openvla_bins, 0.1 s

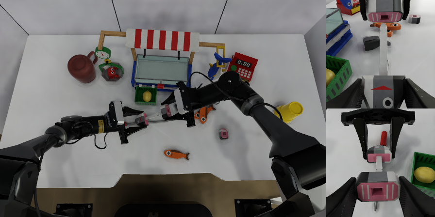R 13 9 675, -79 33 51, -21 -94 28, 46. L -75 41 723, 89 -7 45, 21 94 -27, 46. Camera 757, 0 -31 -95

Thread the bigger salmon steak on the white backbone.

127 129 129 128 127 128 102 128 128 128 128 128 128 90
